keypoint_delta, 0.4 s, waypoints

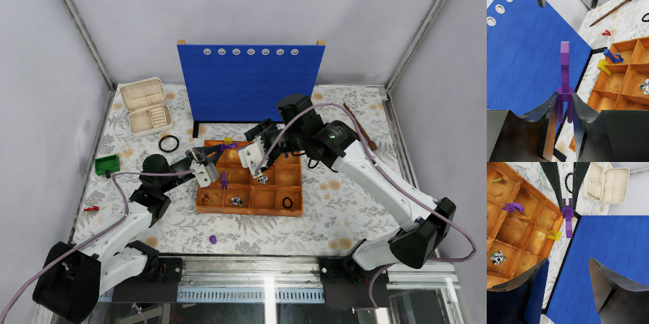R 21 678 445, -79 58 19, -35 -69 64, 48. L -65 734 459, 86 -2 51, 38 68 -62, 17. Camera 981, 0 87 50, 100 0 0

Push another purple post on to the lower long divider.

R496499497501502492496496497 L505495498496488504508509486
